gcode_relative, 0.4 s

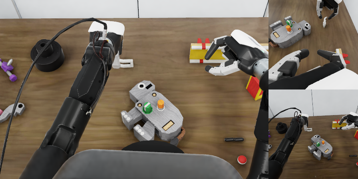R 527 -148 119, 8 79 -61, 100 -4 7, 20, tips -5 123 181, -4 161 177, -14 122 115, -33 124 111, -52 127 109. L 611 92 38, -2 -11 -99, 99 -10 -1, 34, tips 9 115 181, 8 168 177, 17 123 114, 36 124 110, 55 127 108. Camera -5 -6 864, 52 5 -85, 0 -100 -6

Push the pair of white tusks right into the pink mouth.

T1 G91 G1 X0.0 Y0.0 Z0.0 A0.0 B0.0 C0.0 S26.6
T2 G91 G1 X-0.4 Y-1.9 Z-9.3 A-0.1 B0.3 C0.5 S30.9
